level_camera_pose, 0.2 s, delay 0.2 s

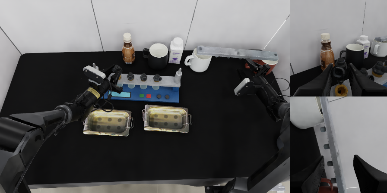R 412 632 499, -30 7 95, 21 -97 14, 52. L -102 622 468, 52 8 85, 85 2 -52, 27. Camera 755, 1 87 49, 100 -2 0
R603658375470507595521403514052 L475656367552508585585502448027

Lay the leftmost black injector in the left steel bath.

R594653366468508594539410521048 L475650366552506585586499448000
